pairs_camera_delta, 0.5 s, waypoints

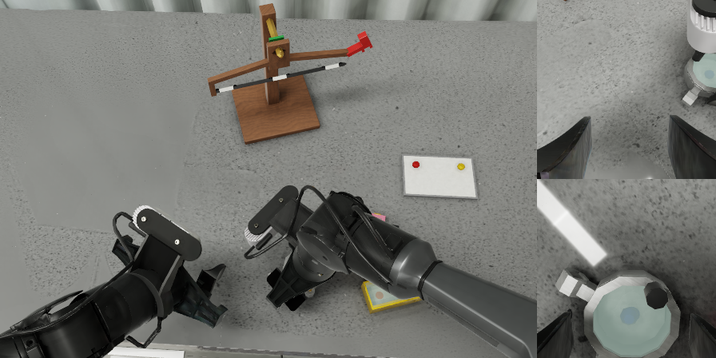R 55 128 707, -6 38 93, 72 -63 30, 74. L -90 106 639, 40 -14 90, 82 50 -28, 49. Camera 715, -4 -47 -88

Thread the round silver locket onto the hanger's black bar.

R: position x=-3 y=+3 z=+10 rotation rx=+0.2 ry=-0.5 rz=-0.1 | L: rotation rx=+0.0 ry=+0.0 rz=-0.1 grip=-1
